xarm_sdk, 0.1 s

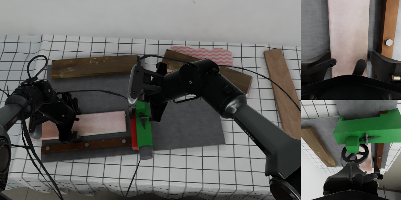R 319 54 191, 15 54 -83, -99 4 -15, 0. L 283 256 42, 2 -20 -98, -98 -18 1, 74. Camera -12 -8 876, 43 6 -90, 8 -100 -2
right.set_servo_cartesian([319.1, 53.9, 190.5, -169.5, 32.8, -86.8])
right.set_gripper_position(0)
left.set_servo_cartesian([283.4, 256.1, 42.1, 179.3, -11.5, -79.7])
left.set_gripper_position(630)

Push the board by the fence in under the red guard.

right.set_servo_cartesian([318.8, 95.0, 190.2, -166.0, 32.5, -82.8])
left.set_servo_cartesian([283.4, 255.9, 41.6, 179.1, -11.5, -80.1])
left.set_gripper_position(631)
